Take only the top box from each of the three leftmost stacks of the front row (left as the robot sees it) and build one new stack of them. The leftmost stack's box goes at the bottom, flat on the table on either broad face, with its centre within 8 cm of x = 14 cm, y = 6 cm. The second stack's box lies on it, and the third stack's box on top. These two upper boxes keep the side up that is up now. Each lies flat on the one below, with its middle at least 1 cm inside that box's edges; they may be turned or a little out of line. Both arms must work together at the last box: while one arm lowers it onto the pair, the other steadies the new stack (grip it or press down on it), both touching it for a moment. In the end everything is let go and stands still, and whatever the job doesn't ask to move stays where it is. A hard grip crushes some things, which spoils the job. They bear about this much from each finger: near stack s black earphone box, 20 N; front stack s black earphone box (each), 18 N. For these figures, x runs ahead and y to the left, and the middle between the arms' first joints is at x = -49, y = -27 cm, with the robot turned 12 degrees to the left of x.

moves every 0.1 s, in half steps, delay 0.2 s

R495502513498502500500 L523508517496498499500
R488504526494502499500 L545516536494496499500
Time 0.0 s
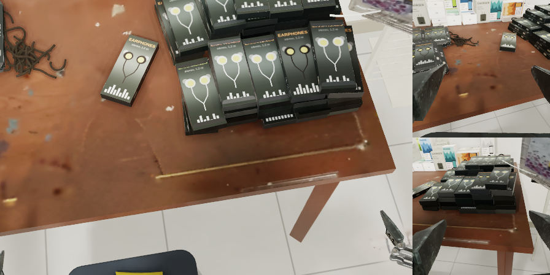C565 R585708325465529589593499537089e612717172 L414705304512525596599501488088e424717151

R481502533494502499500e552486542 L566514545494498501500e454498535
R483500533496502499500e561476542 L566514545494498501500e443490539
R482506529493500496500 L569518541492498500500
R488504518 L546510526
R487498524498500500500e542478534 L547504528497502497500e461496541
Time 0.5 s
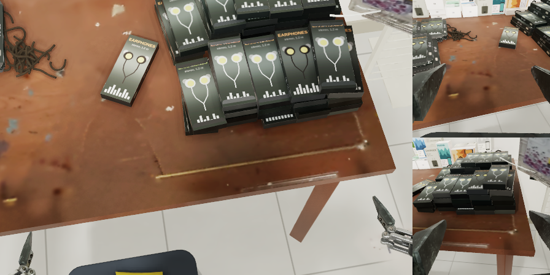C565 R582709332468533589594500534089e620715180 L424710313506532595600500493088e416718158

R485506532494502499500e566456547 L549516537494496499500e442488559
R482510537491502496500 L563520542492498500500
R484504525495500497500 L549514529
R484502525497500497500e539468545 L544512532496500501500e459490565
R485506534494502499500e547458559 L547520539492494500500e453488588
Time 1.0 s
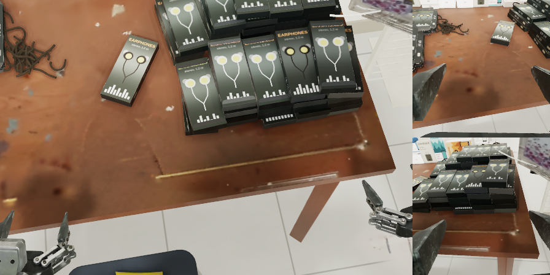C565 R579710339470538587595501532089e631709191 L436714322504536593600498496088e407719173

R482506537493502496500 L560520544492498500500
R486502526495500497500 L545512530
R484500527497500497500e535456555 L543512530496498499500e488500573
R486504536495504497500e541444566 L549518537492494500500e492500596
R484506537493502496500 L560520546492496500500
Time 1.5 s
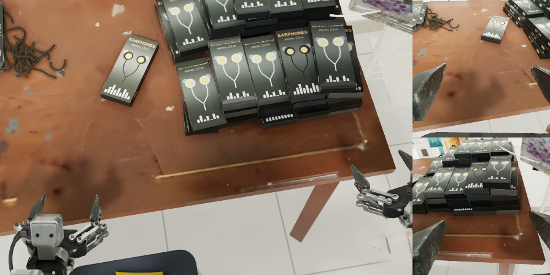C565 R576711346472543586595501530089e639703204 L447718330501541591600498500088e402720192

R486502526 L544512532
R488500528495502497500e525448556 L542514532494498499500e510500568
R484506535492504498500e528434571 L545518538492496500500e514498587
R485502540493502494500 L557518547494496501500
R490502528 L540514531
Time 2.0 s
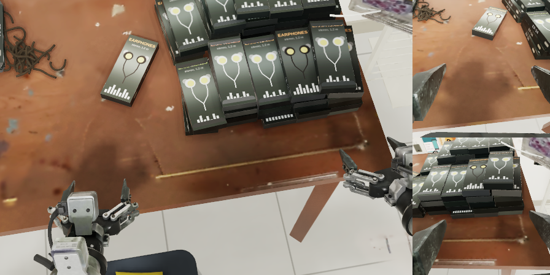C565 R572712354475549584596502527089e645693219 L458722339497547588600498504088e404722212

R487498530496502499500e500482547 L541516529494498501500e517492563
R487504534494504499500e492492558 L543518538492496500500e522488578
R485500542495502497500 L557518547492496500500
R485498530 L538516533494496501500
R485496530496502501500e488498545 L538516531494496501500e518482557
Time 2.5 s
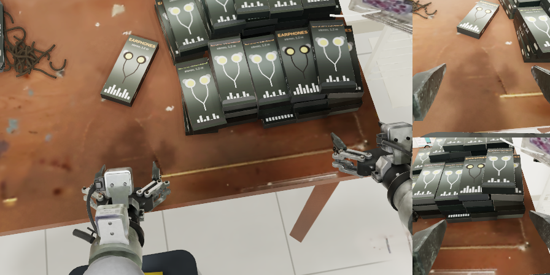C565 R570714362479554581597501525089e645688233 L470726348495552585600498508088e412723231

R485502534492504498500e490480557 L545520538492496500500e522474570
R483500541493504496500 L555518547494496501500
R487496530 L534514532496496501500
R486498528496502499500 L535518530494496501500e522474552
R487504532494502499500e490474547 L545520538492494500500e527464565
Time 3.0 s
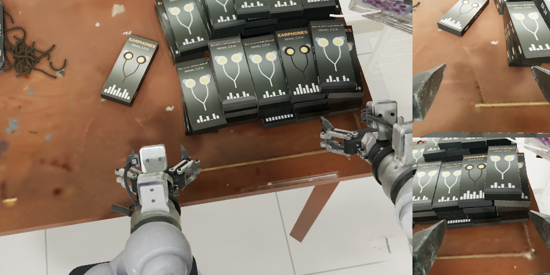C565 R566715369481559579598501522089e641688246 L482730357492557582599498511088e422721246

R483502539495502497500 L555516547494496501500
R492498529 L534514532496496501500
R489500522496502499500 L529518529494496501500
R491504521e491478531 L536518532494496501500e526458553
R489500522496502499500e491478531 L540514531494496501500e520448558
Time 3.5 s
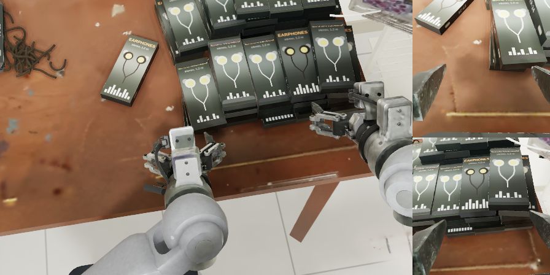C565 R563716376484563576598501520089e638685256 L492734366489562578599498515088e431716258

R492500519 L524508530495496503500
R495496515 L518508520
R496500511498500500500 L513508515498498502500e504466528
R494502509e501470516 L514506513e499458533
R494500509498500500500e503462517 L511500517500498502500
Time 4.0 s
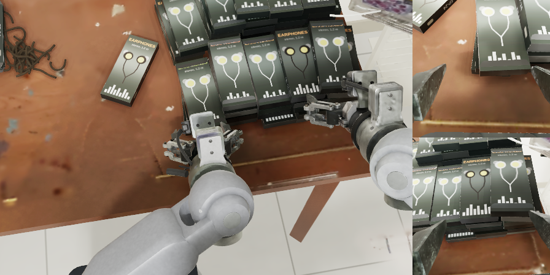C565 R562716381485565575598501519089e636682261 L500737372488566574598498518088e437709267

R502498509 L510504510
R500496510498502498500 L512506509e506470522
R496500507 L512506511498498500500e501464525
R492500507e502468511 L505500513
R497502505e507460508 L506500509
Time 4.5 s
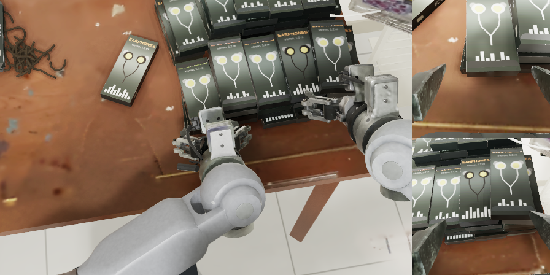C565 R561716383486566574598500518089e635678264 L504739374487567573598498519088e438702272

R505500503 L505502503
Le498486508
Le496486507
L498498502
L496500501
